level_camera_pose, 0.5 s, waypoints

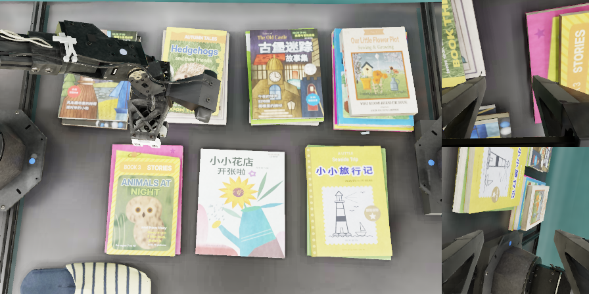R 288 641 -119, -35 44 83, -15 -90 41, 60. L -127 733 240, 3 99 -11, -12 -11 -99, 39. Camera 809, -2 97 25, 100 2 0
R572660220465544583485410541060 L468683310503599489488489401039

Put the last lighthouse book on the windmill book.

R574659217466545583484410541060 L468683310503599489488489401038
